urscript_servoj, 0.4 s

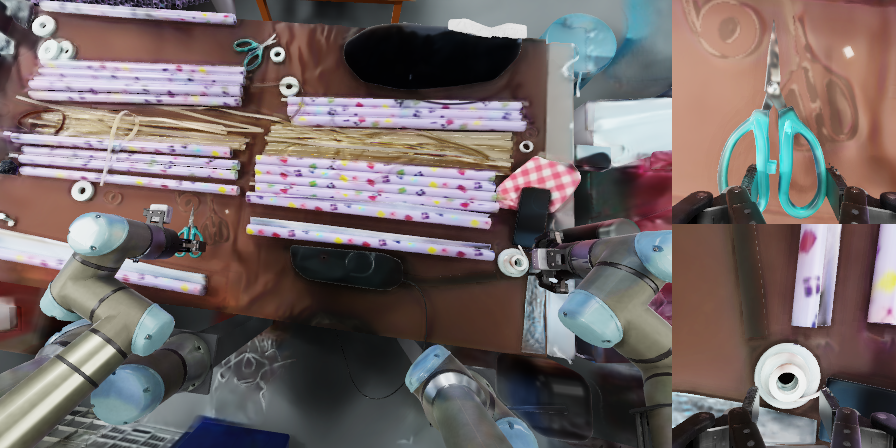R joints 52 -96 133 -127 -91 48, 370 -508 86, 0 1 -100, 100 8 0, 53. L joints 66 -105 145 -130 -90 154, 319 391 57, 0 0 -100, 5 -100 0, 56. Camera 309 -55 820, 15 7 -99, 11 -99 -5
servoj([0.9045, -1.6714, 2.3135, -2.2101, -1.5805, 0.8323]) # right
rq_move(102) # right
servoj([1.1541, -1.8266, 2.5293, -2.2775, -1.5707, 2.6842]) # left
rq_move(91) # left

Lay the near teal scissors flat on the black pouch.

rq_move(103) # right
servoj([0.9845, -1.7703, 2.4459, -2.2525, -1.5705, 2.8709]) # left
rq_move(209) # left
